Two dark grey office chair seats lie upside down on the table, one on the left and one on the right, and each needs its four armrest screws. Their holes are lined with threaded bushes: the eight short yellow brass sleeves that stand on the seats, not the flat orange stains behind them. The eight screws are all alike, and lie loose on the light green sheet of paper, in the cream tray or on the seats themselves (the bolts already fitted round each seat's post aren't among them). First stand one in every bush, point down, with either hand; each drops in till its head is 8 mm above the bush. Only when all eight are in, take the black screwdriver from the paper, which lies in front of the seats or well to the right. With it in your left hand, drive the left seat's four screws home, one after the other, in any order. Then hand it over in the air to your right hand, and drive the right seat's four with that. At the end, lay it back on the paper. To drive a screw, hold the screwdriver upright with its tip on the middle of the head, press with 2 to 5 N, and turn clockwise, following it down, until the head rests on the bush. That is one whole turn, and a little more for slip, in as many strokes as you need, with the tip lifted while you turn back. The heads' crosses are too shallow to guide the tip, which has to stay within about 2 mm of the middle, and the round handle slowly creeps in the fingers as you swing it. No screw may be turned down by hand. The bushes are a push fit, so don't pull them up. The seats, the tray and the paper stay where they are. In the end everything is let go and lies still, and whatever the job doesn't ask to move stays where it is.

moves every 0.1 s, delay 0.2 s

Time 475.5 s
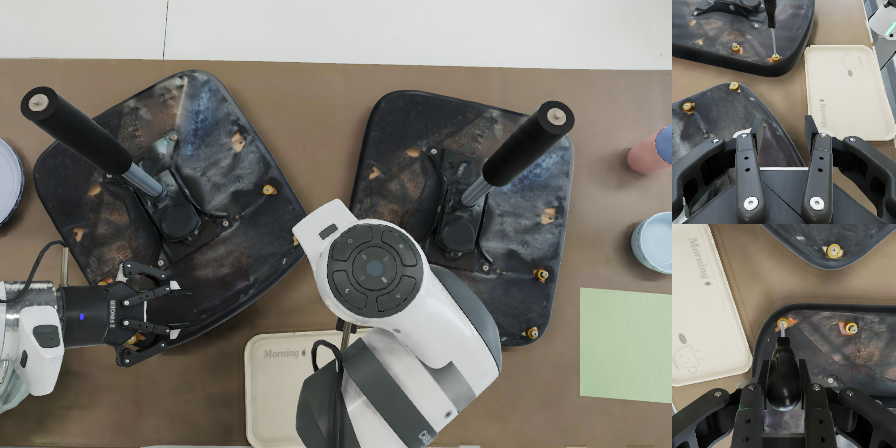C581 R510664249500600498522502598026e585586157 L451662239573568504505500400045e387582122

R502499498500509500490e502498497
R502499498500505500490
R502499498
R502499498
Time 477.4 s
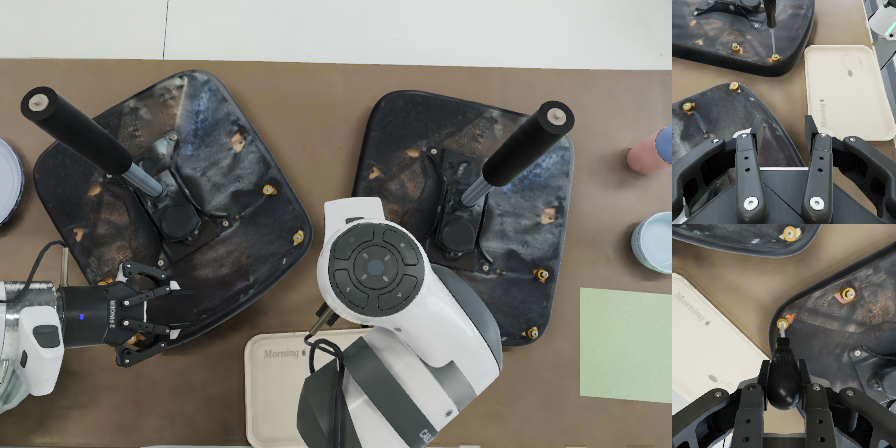C581 R510664249500600498567501574026e585586157 L451662239573568504505500400045e387582122

R501499495500534499490e503498496
R501499495500533500490e503498496
R501499495500530500490e503498496
R501499495500525500490e503498496
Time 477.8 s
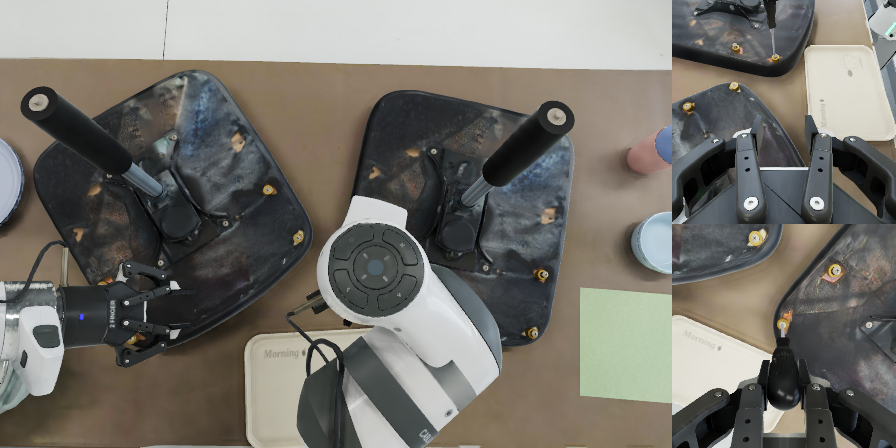C581 R510664249499600499590501544026e585586157 L451662239573568504505500400045e387582122

R501499495500520500490e503498496
R501499495500514500490e503498496
R501499495500508500490e503498496
R501499495500503500490
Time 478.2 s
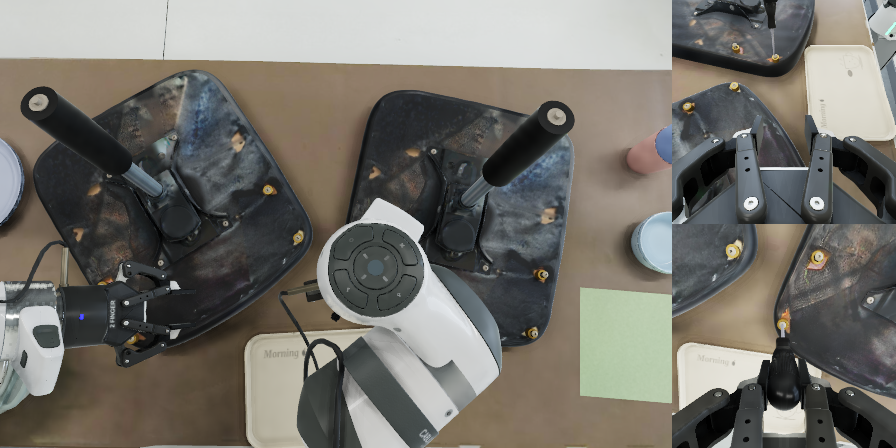C581 R510664248500600499598501519026e585586157 L451662239573568504505500400045e387582122

R501499495
R501499495
R501499495
R501499495
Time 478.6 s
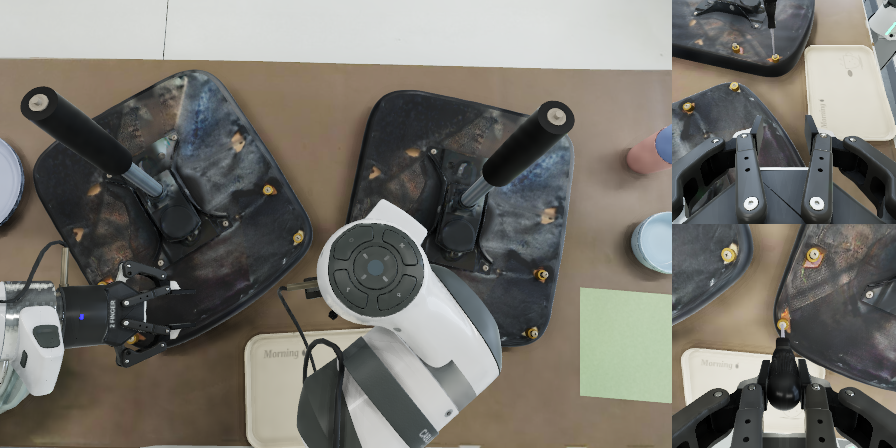C581 R510664249499600499599501515026e585586156 L451662239573568504505500400045e387582122

R501499495
R501499495
R501499495
R501488495
R501477495
R501477495
R501477495
R501481495
R502485495
R501488496500480500490
R501491496500459500490
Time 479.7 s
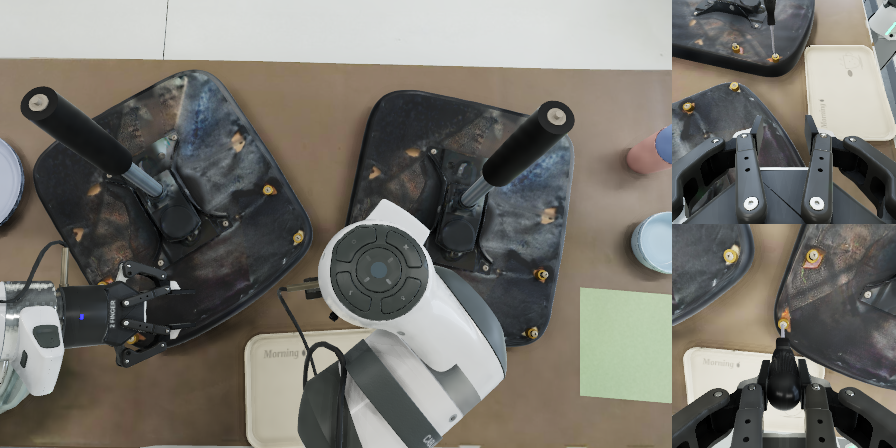C581 R510662248499600499599501515026e586585156 L451662239573568504505500400045e387582122

R501493496500442500490
R502493497500435500490
R502493497500432500490
R502493497500431500490
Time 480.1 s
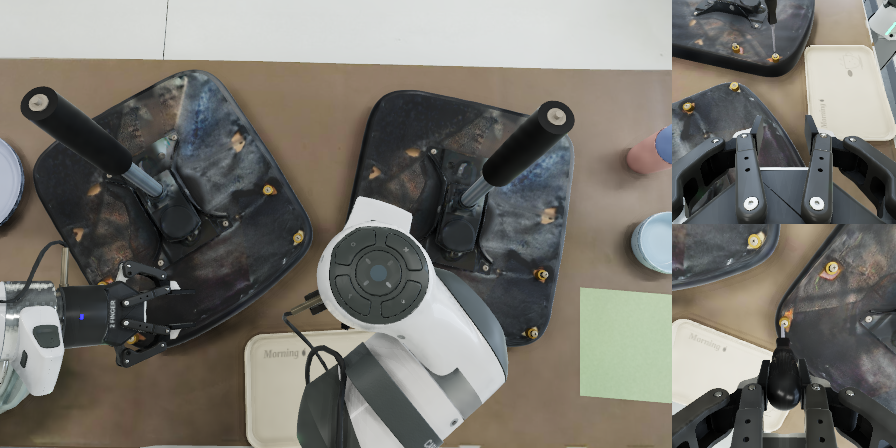C581 R510662248499600499586501551026e586585156 L451662239573568504505500400045e387582122

R502494497500430500490
R502494497500430500490
R502494497500430500490
R502494497500430500490
